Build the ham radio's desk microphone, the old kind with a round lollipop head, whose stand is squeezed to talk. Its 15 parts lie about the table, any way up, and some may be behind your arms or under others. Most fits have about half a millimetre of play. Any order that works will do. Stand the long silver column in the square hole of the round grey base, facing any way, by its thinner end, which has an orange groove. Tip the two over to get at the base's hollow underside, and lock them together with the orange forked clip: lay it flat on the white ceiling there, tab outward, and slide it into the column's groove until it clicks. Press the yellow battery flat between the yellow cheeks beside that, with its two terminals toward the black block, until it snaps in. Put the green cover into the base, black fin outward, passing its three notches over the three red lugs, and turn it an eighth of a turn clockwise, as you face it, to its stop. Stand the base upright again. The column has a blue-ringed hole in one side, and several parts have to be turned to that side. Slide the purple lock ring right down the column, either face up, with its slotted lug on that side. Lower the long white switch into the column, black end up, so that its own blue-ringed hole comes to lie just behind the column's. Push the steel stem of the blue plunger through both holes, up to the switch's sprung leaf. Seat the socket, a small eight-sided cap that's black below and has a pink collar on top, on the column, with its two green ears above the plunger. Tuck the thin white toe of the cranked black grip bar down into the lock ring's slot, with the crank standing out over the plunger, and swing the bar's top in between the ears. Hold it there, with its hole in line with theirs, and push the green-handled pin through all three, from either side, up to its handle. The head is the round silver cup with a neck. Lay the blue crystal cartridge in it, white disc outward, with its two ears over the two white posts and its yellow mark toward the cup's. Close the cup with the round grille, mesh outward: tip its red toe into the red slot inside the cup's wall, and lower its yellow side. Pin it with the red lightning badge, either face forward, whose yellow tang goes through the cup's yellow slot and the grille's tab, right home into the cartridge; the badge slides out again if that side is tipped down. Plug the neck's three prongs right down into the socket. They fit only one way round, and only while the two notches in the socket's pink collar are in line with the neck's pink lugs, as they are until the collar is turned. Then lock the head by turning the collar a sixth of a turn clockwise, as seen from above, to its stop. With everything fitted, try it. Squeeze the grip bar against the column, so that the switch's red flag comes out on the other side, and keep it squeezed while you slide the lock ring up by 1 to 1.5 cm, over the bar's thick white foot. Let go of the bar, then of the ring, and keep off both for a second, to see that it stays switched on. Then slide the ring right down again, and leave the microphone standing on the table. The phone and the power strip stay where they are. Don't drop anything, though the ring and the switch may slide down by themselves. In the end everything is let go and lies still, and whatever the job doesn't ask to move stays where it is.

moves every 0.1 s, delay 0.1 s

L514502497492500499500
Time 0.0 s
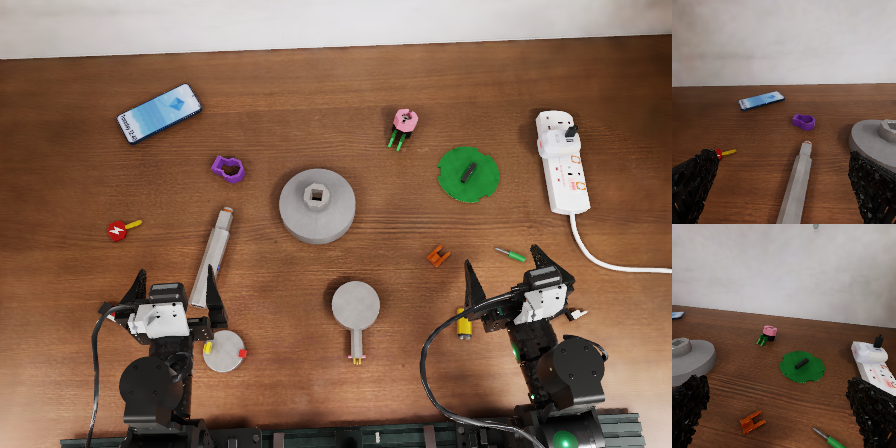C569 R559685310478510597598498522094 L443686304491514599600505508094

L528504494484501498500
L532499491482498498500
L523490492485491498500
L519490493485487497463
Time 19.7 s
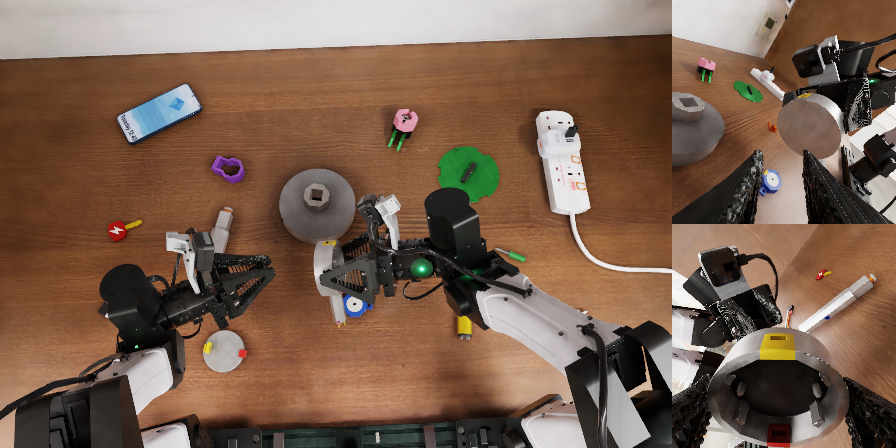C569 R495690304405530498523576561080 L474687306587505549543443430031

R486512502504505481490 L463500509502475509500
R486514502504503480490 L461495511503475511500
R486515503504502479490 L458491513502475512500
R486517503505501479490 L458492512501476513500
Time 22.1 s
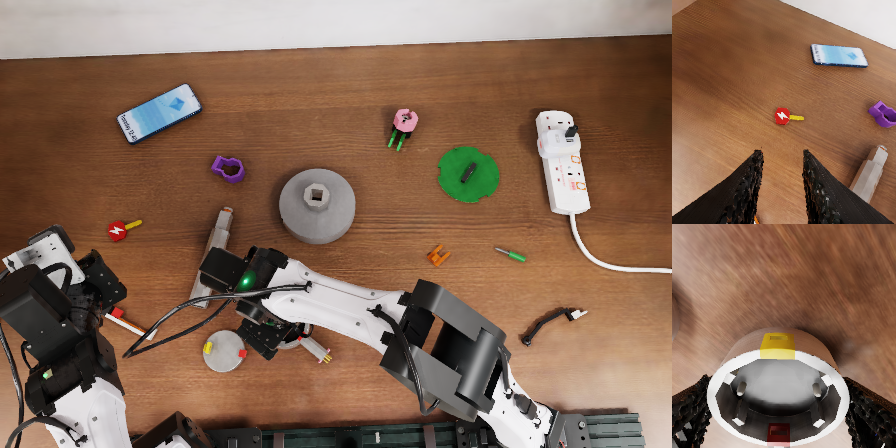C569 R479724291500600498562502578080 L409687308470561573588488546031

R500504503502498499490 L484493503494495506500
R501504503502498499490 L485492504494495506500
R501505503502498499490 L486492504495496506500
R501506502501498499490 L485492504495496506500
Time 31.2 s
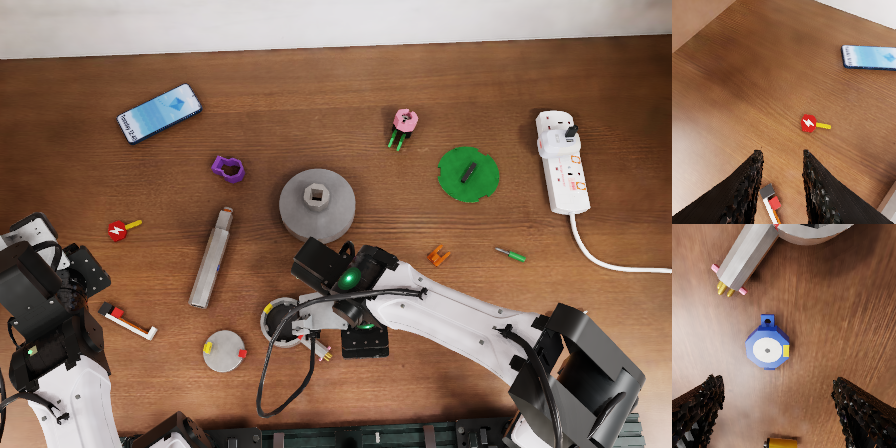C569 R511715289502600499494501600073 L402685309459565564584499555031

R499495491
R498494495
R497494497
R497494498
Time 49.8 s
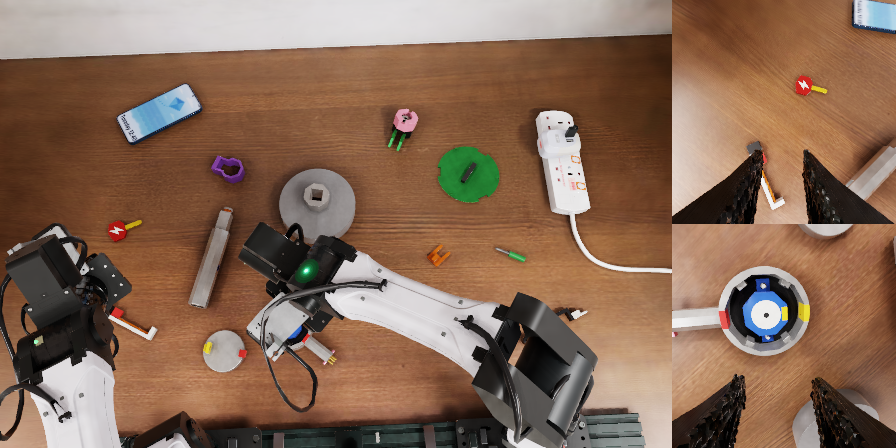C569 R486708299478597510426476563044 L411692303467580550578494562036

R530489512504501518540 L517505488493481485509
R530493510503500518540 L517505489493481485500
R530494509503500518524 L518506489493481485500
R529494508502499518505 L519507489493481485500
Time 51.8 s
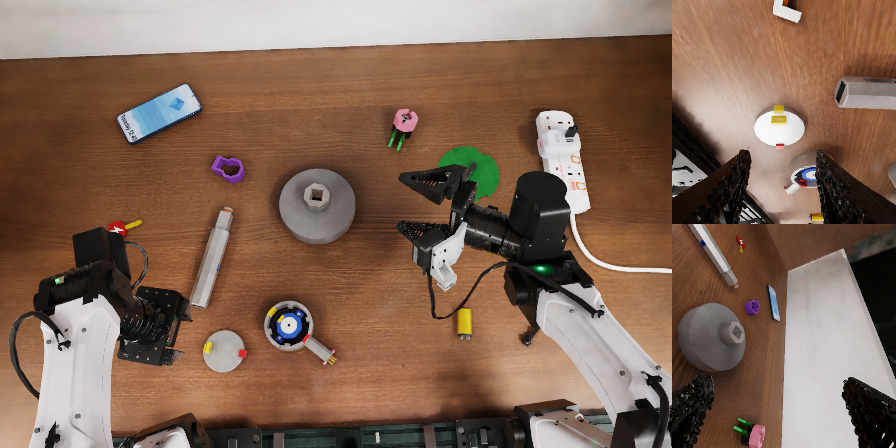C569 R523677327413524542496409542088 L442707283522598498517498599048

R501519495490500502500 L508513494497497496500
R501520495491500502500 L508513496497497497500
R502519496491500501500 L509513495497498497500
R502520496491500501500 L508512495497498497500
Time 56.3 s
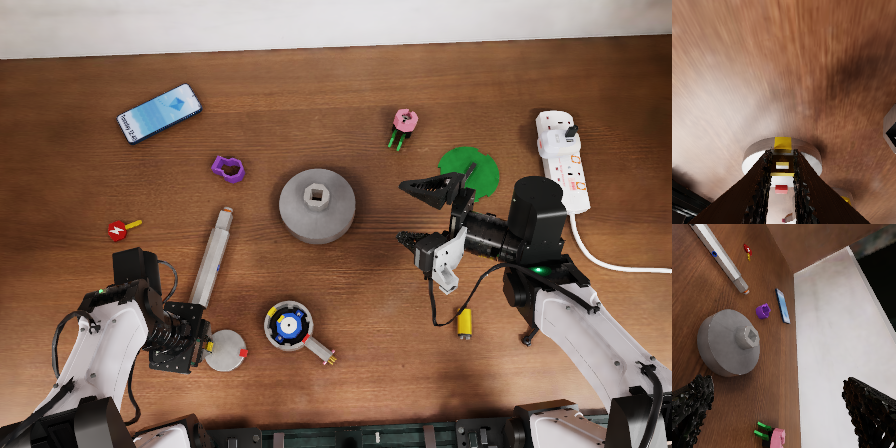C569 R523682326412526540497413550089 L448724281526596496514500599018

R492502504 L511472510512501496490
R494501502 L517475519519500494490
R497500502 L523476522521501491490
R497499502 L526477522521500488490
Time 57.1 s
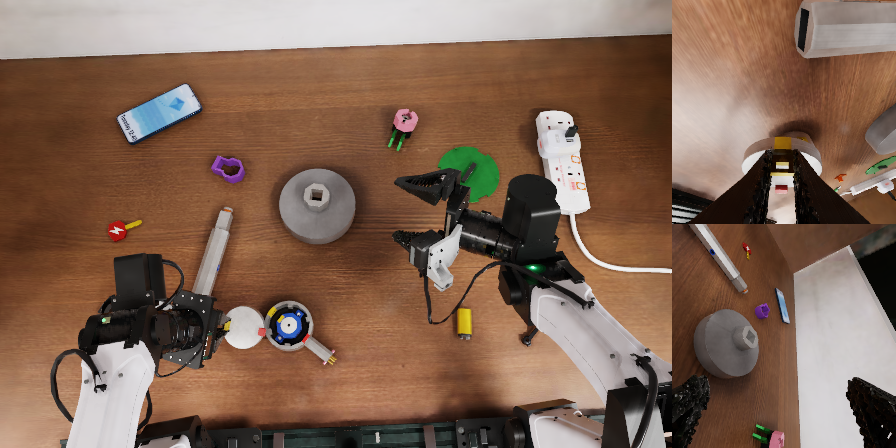C569 R521683327412526540497413550094 L458712290536590525518467593018

L530476518518505484490
L530476516518506484490
L530476515517507484490
L529476514517508484490
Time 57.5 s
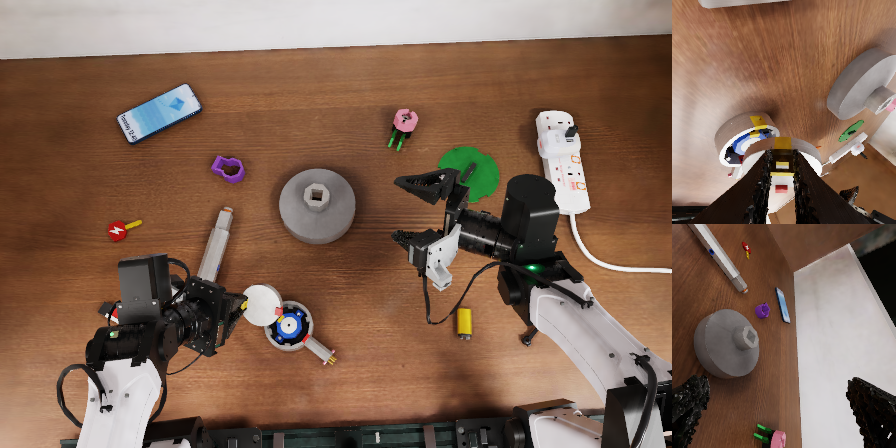C569 R521683327412526540498414550094 L466705298550576543518443580018

L529479513515509484490
L529481511514510484490
L522487504521521498490
L514494497528530512490
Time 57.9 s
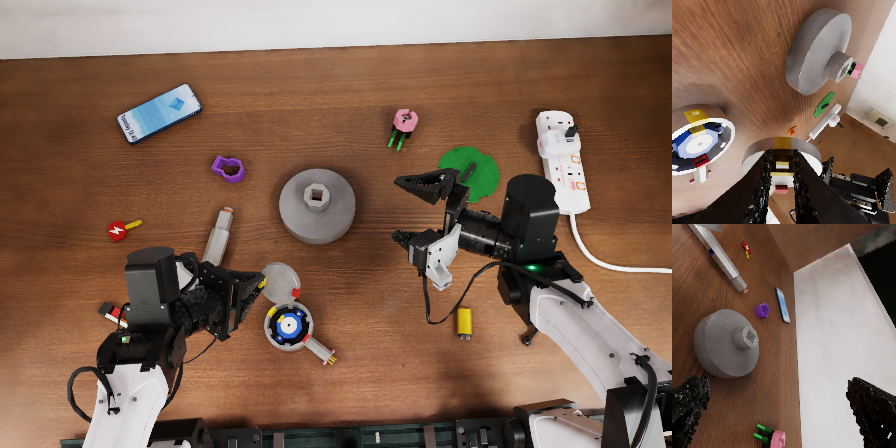C569 R521683327412526540498414550094 L473700304561561550518427566018

L508496496538537523490
L505495498545542528490
L504495498548544531490
L504495498550545533490
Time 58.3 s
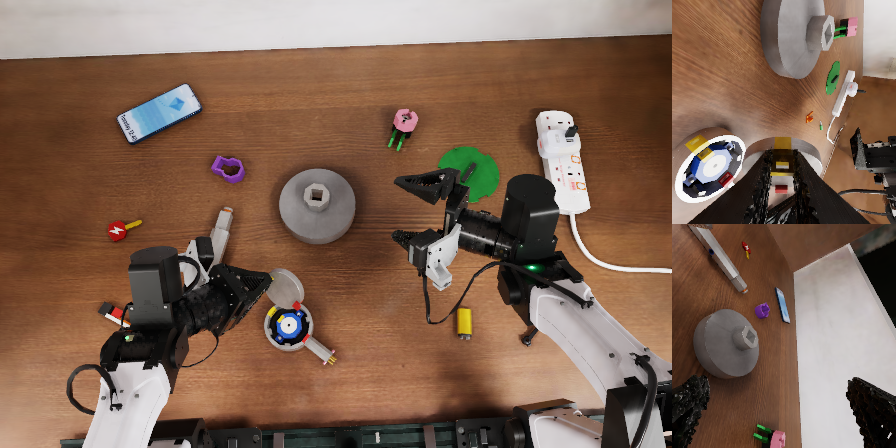C569 R521683327412526540498414550094 L474700303564560549551420532018

L503494499551545533490
L503494499552545533490
L503494499552545534490
L503495499552545534490
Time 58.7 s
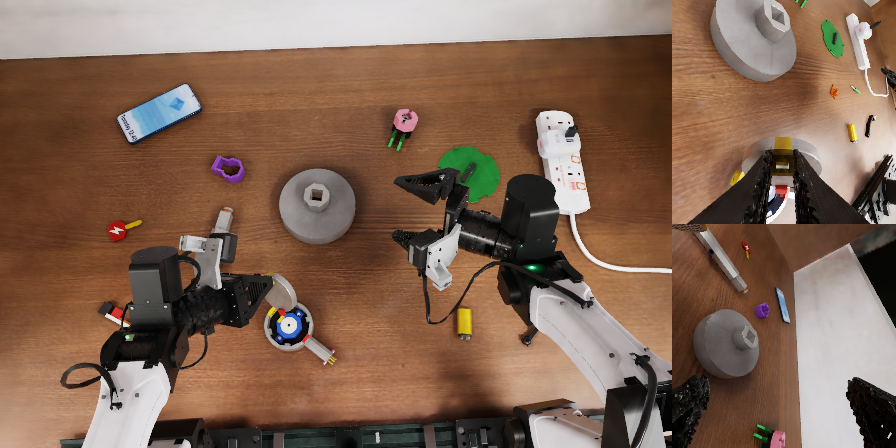C569 R521683327412526540498414550094 L474700303564560548577447463018

L503494499552546534490
L503494499552546534490
L503494499552546534490
L503494499552545534490
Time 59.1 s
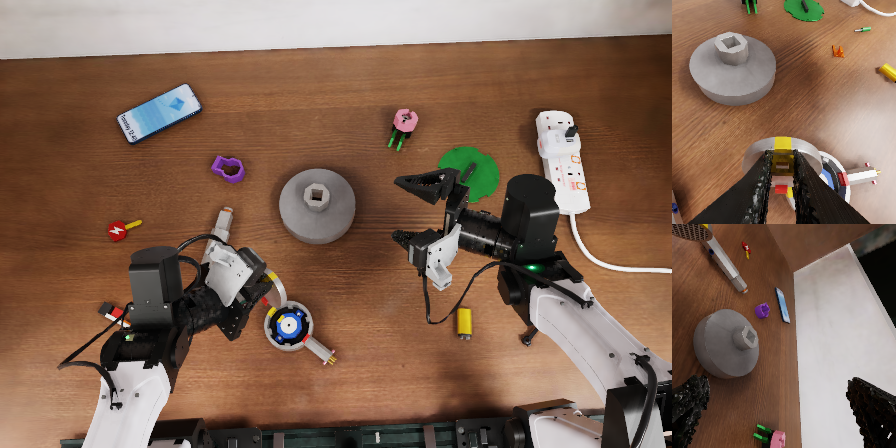C569 R521683327412526540498414550094 L474701303564560548564493423018

L511488506545536520490
L520483512537528507490
L526481512528522496490
L529484508521519491490
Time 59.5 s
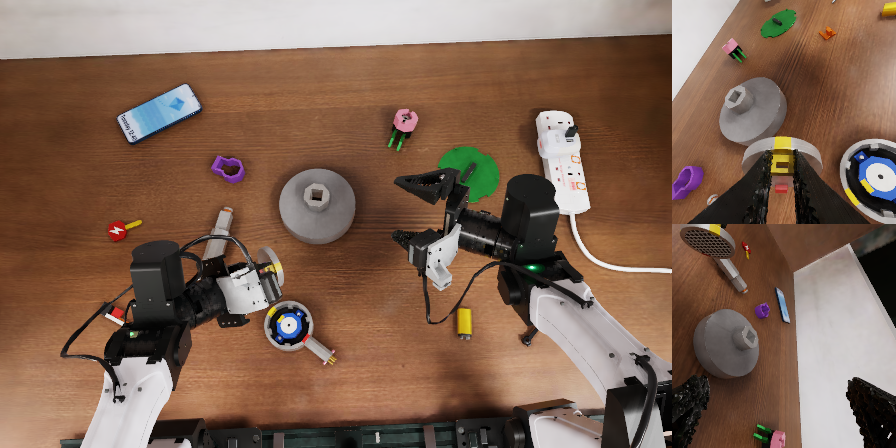C569 R521683327412526540498414550094 L477697308568552552532543415018

L529483508517519488490
L529482508515519488490
L529480509515519488490
L529477511516520488490
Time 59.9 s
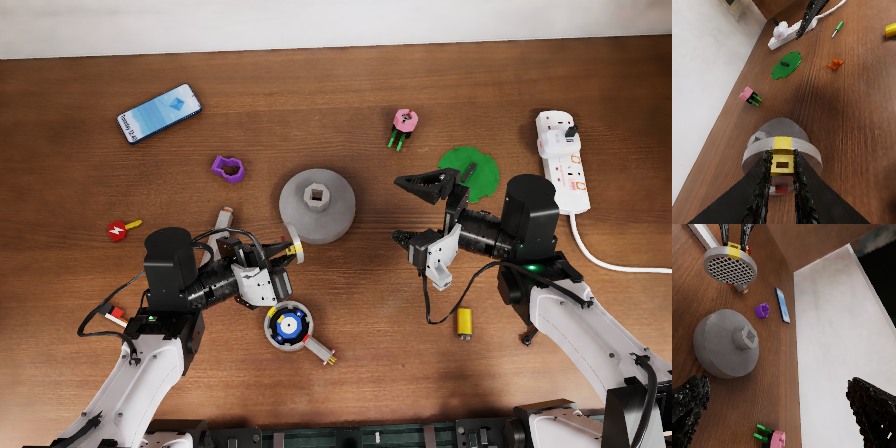C569 R521683327412526540498414550094 L485693315580533549522560423018

L528479510515520489490
L527479511514521489490
L526479510514521490490
L526481510513521491490
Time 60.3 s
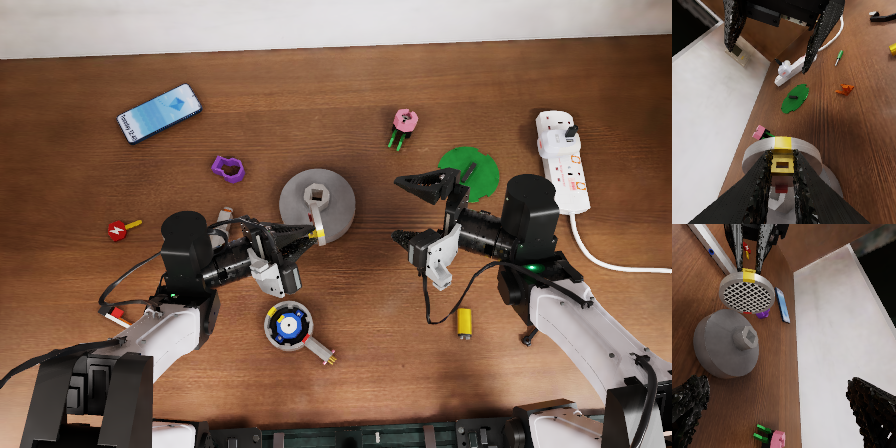C569 R521683327412526540498414550094 L494689321592515537514573433017

L518484504509516494490
L515485504508515495490
L514484505510514495490
L515485507510514495490
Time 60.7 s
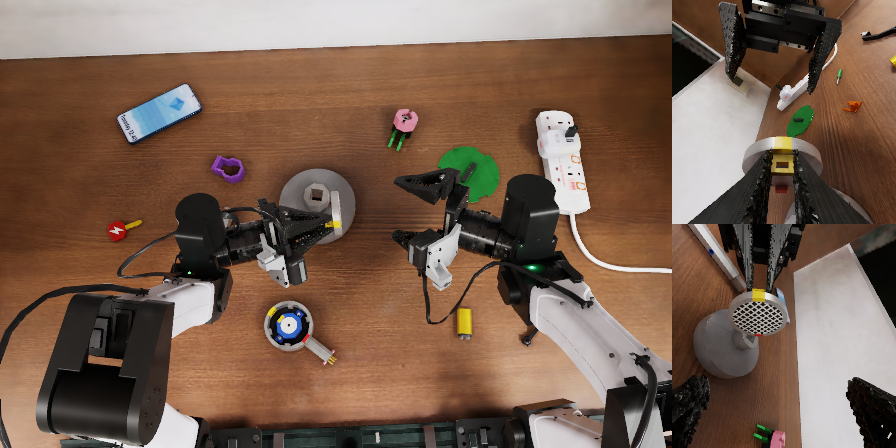C569 R521683327412526540498414550094 L499688323596508526510578438017

L511488503506511496490
L509489502505510497490
L508489503506510497490
L508489504506510497490
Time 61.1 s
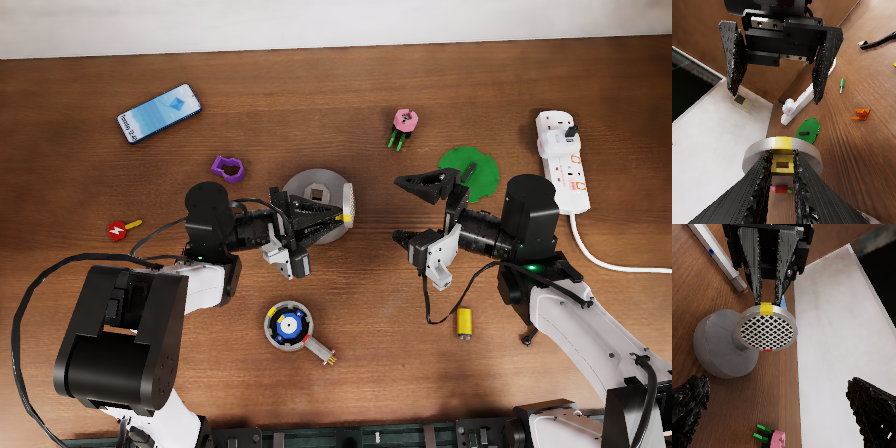C569 R521683327412526540498414550094 L503686325598504517507582443017

L508490503506509498490
L508490503506509498490
L508490503506509498490
L505492503505506498490
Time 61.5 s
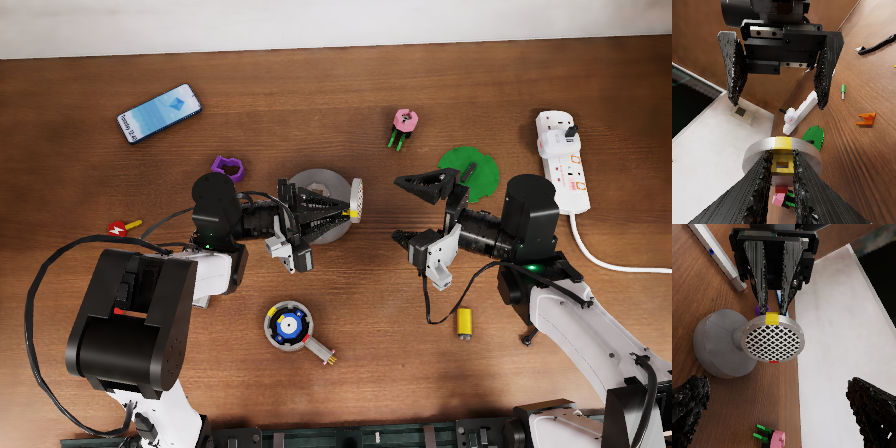C569 R521683327412526540498414550094 L505685327599501510504585447017

L502492501503505499490
L501492500502503499490
L500492501502503499490
L500492501502502499490
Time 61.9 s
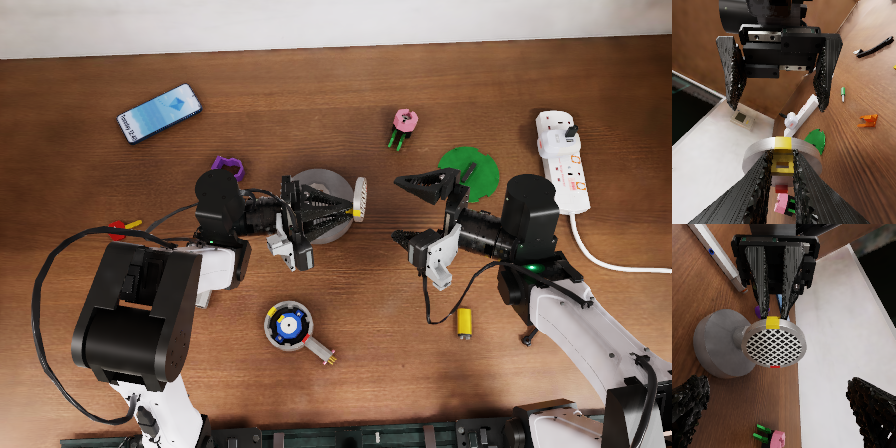C569 R521683327412526540498414550094 L506685327600500507503586449017

L500493501
L500494501
L500496501
L500497501
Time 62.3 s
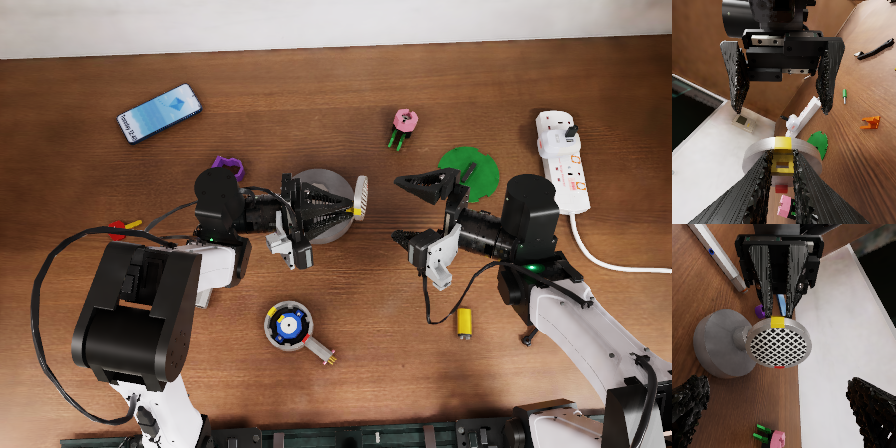C569 R521683327412526540497414550094 L506684327600500506503586450017

hold
hold
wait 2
R491499506502500501500
R484498511503499501500
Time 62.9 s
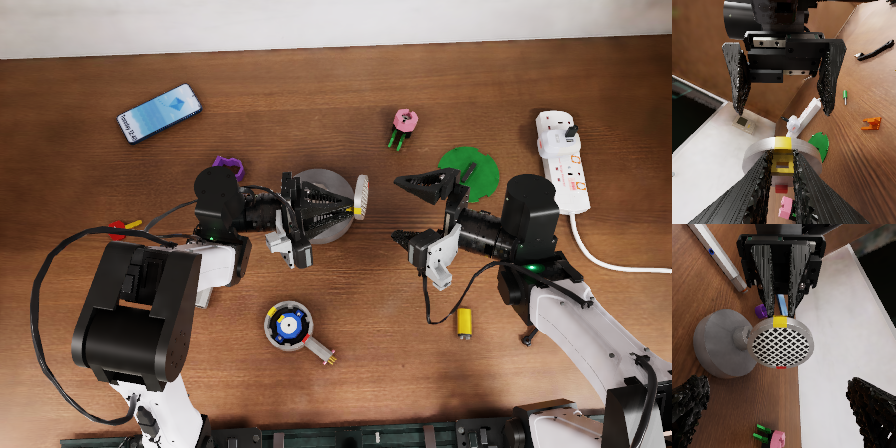C569 R520682328412524540497412548094 L506683327600500505503586450017

R486501511
R489505511
R490506510498503500500
R490508510498503500500
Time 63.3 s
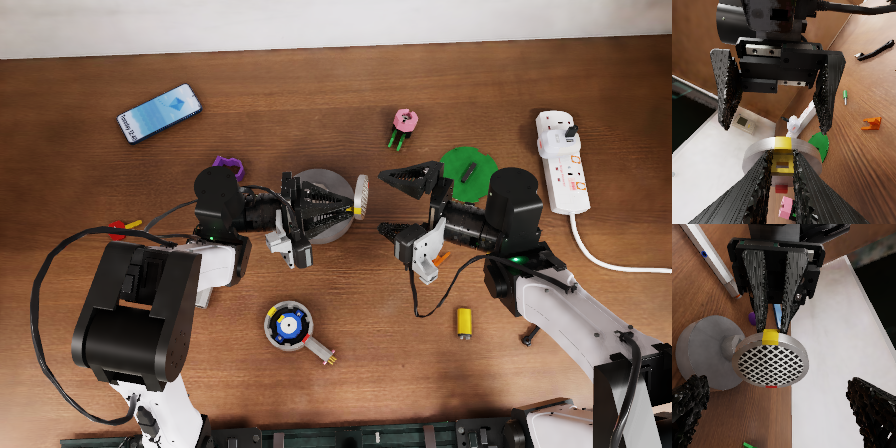C569 R515682330410523538496411546094 L506683327600500505503586450017

R492508509497503500500
R494506508497504500500
R495505508497504500500
R498503507497504500500
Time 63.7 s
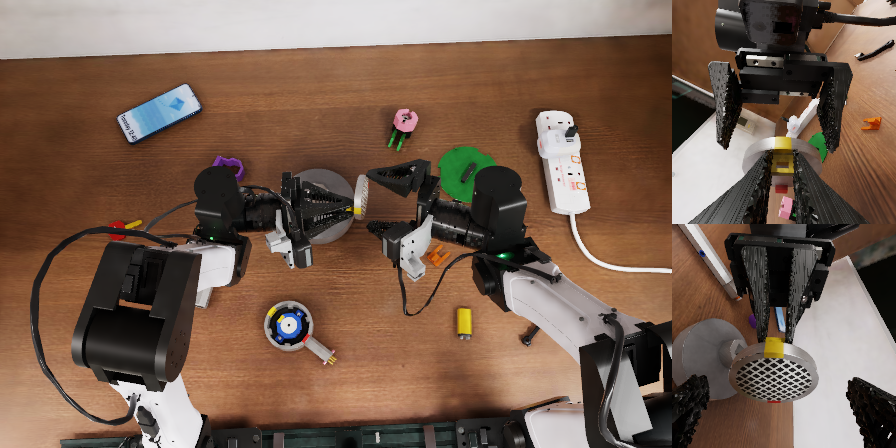C569 R511684331410523537496411546094 L506683327600500505503586450017

R498505506497504500500
R498506505497503500500
R497508504496503499500
R499506504497503499500
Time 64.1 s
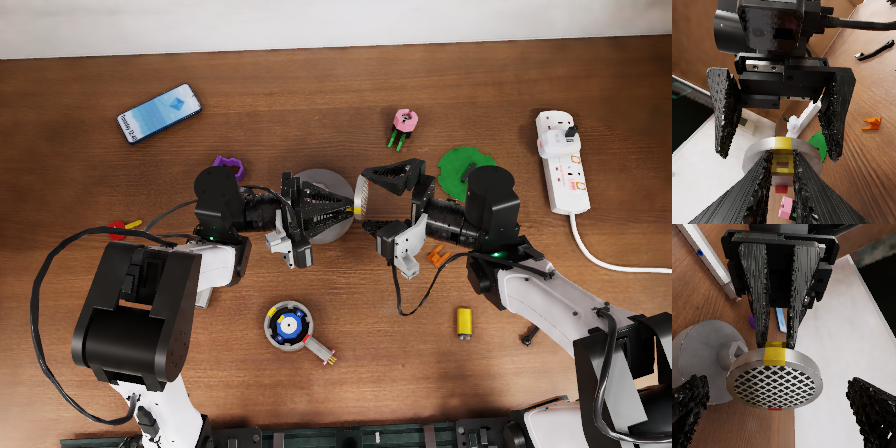C569 R510685332410524537496412547094 L506683327600500505503586450017

R501503504498503500500
R502503504498503500500
R502503504498503500500
R502502503498503500500
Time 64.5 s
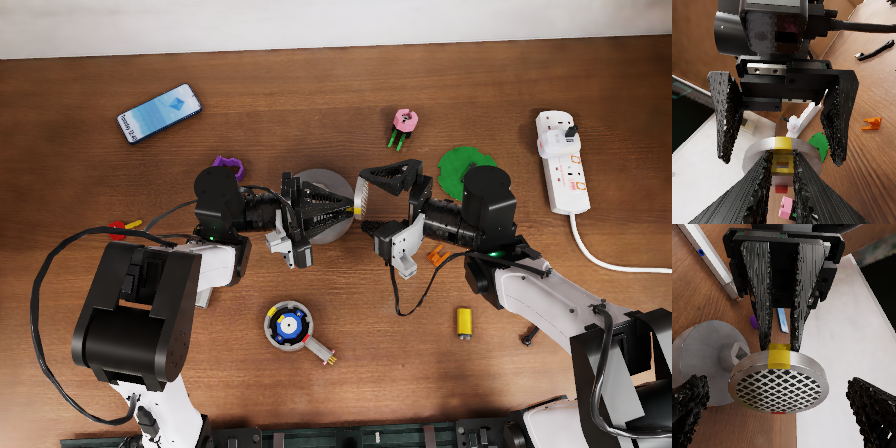C569 R509686332410524537496412547094 L506683327600500505503586450017

R502502503498503500500
R502502503498503500500
R501502502
R501502501
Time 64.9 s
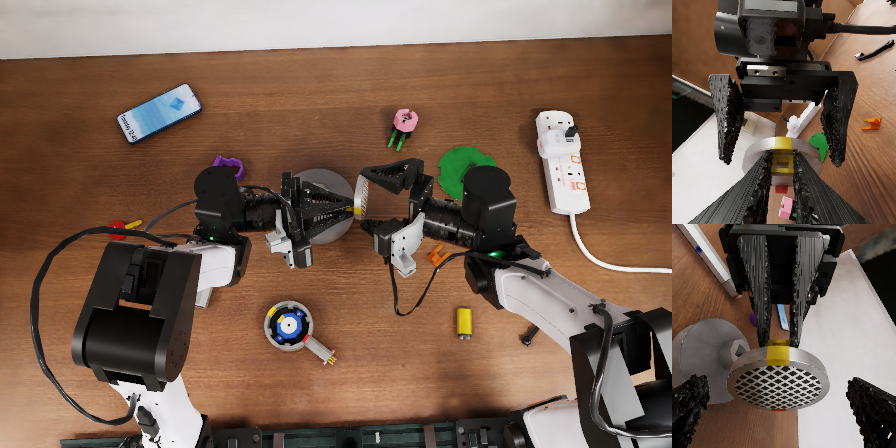C569 R510686333411524539497412548094 L506683327600500505503586450017

hold
hold
hold
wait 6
R500501499500499500460
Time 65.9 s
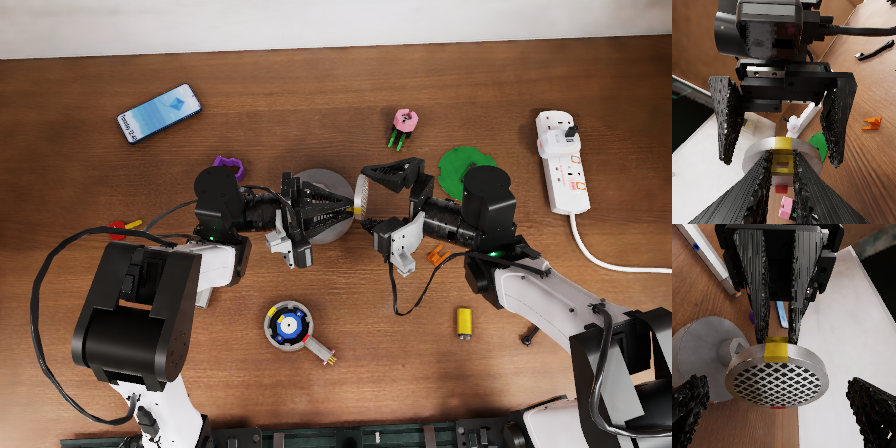C569 R510686333412525540498413549094 L506683327600500505503586450017

R500501499500499500460
R500501499500499500481
R500500499500499500488
R500500499500499500488
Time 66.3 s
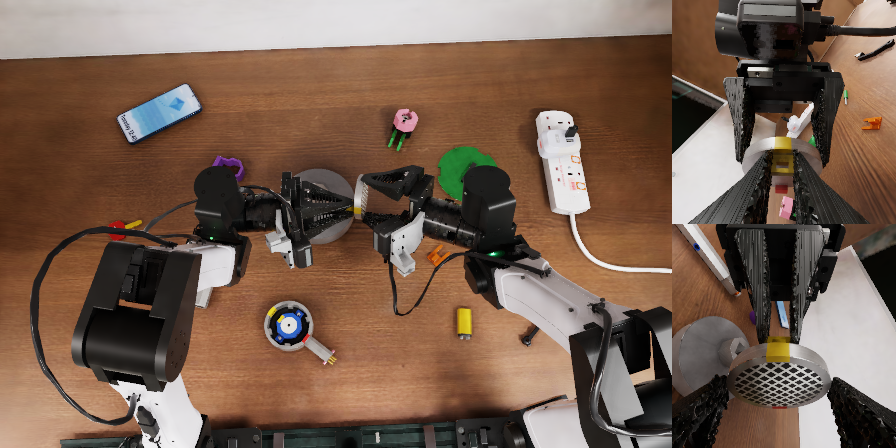C569 R510686333412525540497413549067 L506683327600499505503587450017

R500500499500499500488
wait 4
L497504498498500501514
L495508497497499501514
L492506497498499500511
L489503496
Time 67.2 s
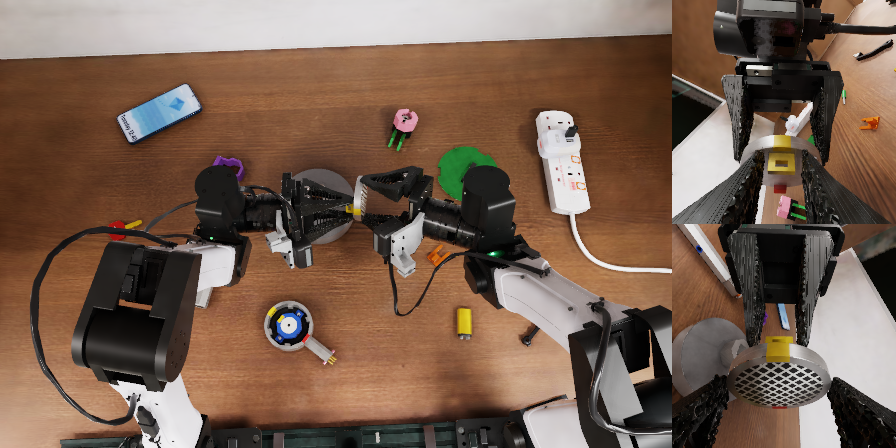C569 R509687333411525538497413549067 L506684327600500506503587450030

L482505495497500500500
L480506493496501501500
L481505491496502501500
L487503489498503500500
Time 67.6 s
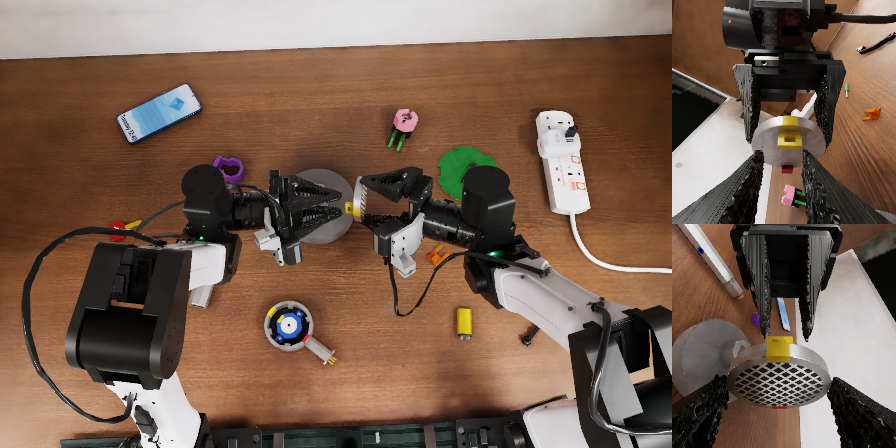C569 R509687332411525538497413549067 L501684329600500508504586450030

L490500488500503500500
L490501489499503500500
L489501490498503500500
L489500490
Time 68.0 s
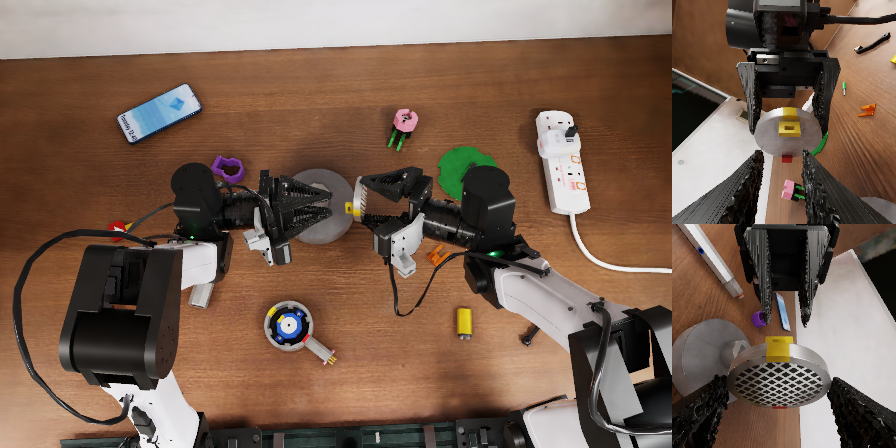C569 R509687332411525538497413549067 L498684329600500507504587450030

L490500490
L490499491500503500500
L493499491
L495499491
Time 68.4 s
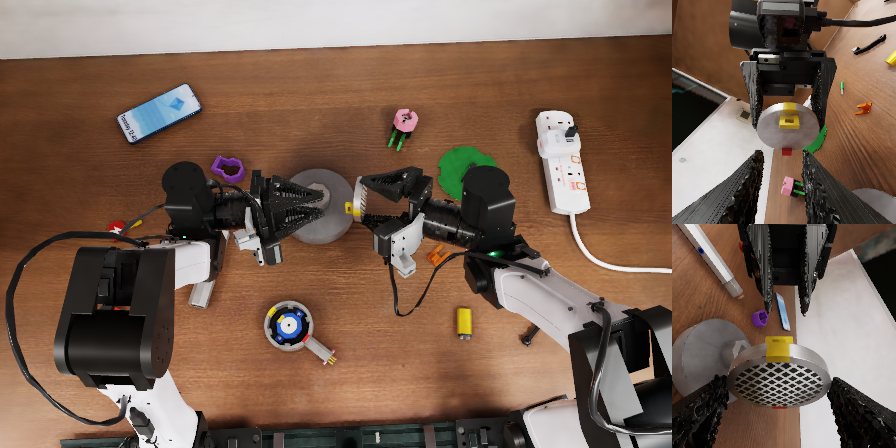C569 R509687332411525538497413549067 L495684328600500507503587450030

L498498491
L498499492
L498499493
L498500493
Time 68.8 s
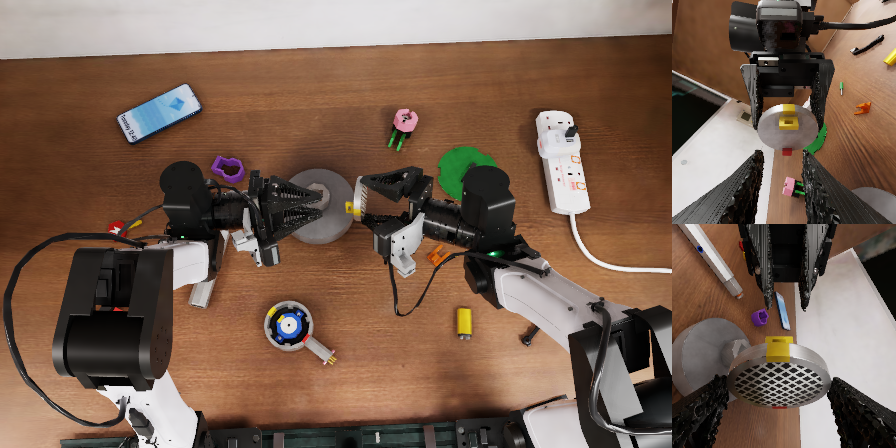C569 R510687333411525539497413549067 L495683328600500506503587451030

L498500494
L499502495
L499502496
L500502498
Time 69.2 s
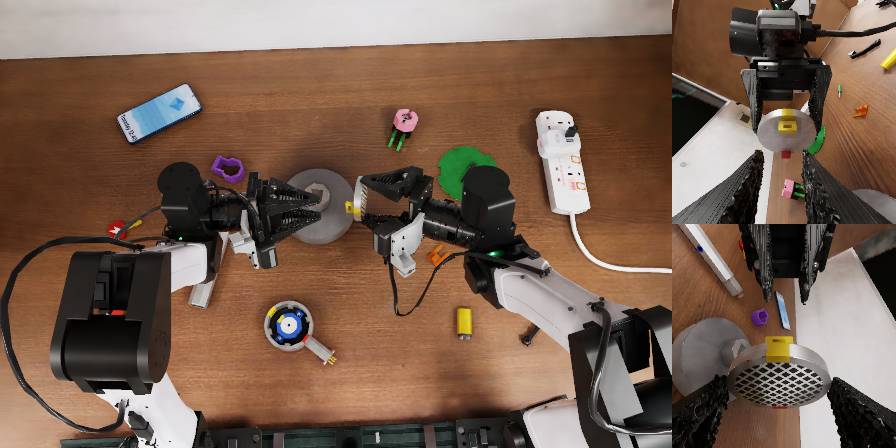C569 R510687333411525539497413549067 L494683327600500504503587451030

hold
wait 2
R498487497499502500490 L492493511497494500500
R497476495498504499490 L483487522494489499500
R496470496500504500490 L483485525495488499500
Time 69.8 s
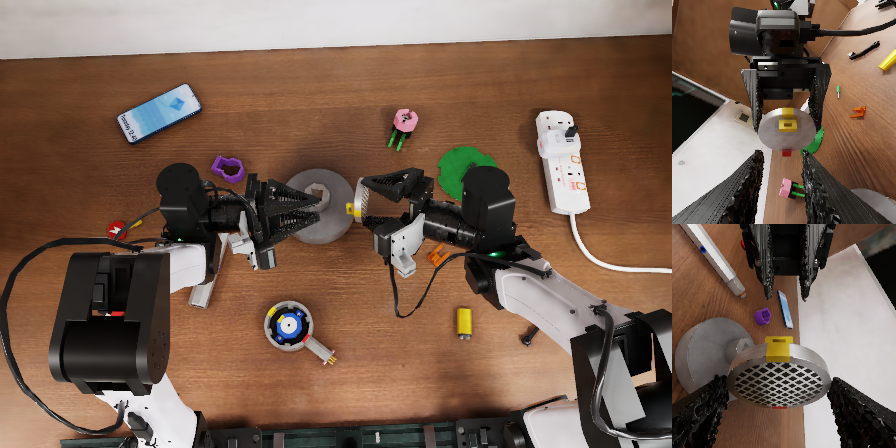C569 R510687332412527539496415552067 L493683327600500506503586449030

R491481494497508498490 L479488529490485499500
R487501490489512495490 L476489532487482499500
R485511487484516494490 L469487535486479498500
R487511491484519493490 L467487536487478498500
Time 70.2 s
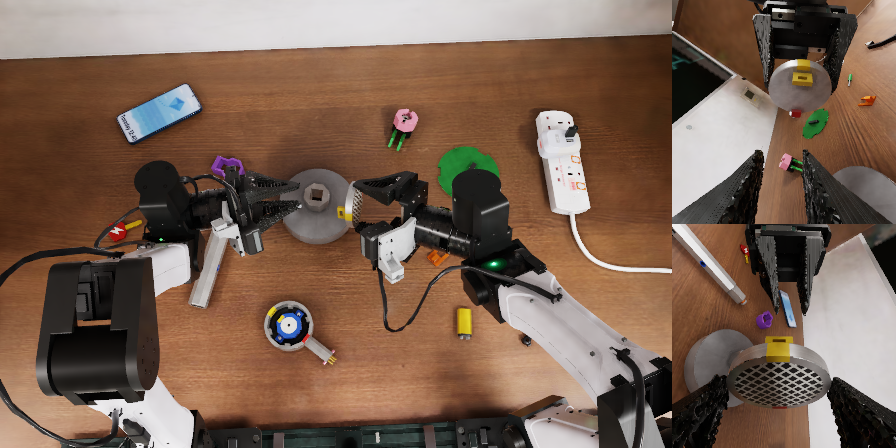C569 R506682327416534541496419559067 L486682333598501520512578439030

R489511492484521493490 L465489534485478497500
R489510493484522493490 L463489533486478497500
R489508494485522493490 L461489531487477497500
R490507494485522494490 L460489530487477497500
